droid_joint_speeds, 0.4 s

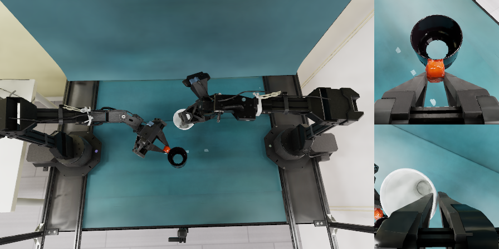R joints -5 1 3 -13 66 65, 77 -41 246, 23 33 -92, 42 -88 -21, 2. L joints 11 -9 39 -62 37 89, -27 69 175, -41 -64 -65, -83 55 -2, 19. Camera -238 -7 1002, 35 -1 -94, -3 -100 0

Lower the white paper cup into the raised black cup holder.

[0.43, 0.20, -0.39, -0.24, 0.46, 0.80, 0.98, 0.00, 0.00, 0.00, 0.00, 0.00, 0.00, 1.00]
